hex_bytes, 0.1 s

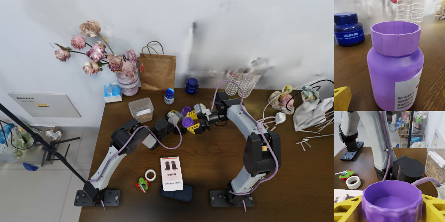R 119 758 427, -95 28 -13, -13 2 99, 49. L 110 936 559, 73 14 67, 68 -1 -73, 94. Camera 977, 2 84 54, 100 -3 0

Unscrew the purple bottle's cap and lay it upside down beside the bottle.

7BE80380F7E87D980FF248178027957FA7E7802000
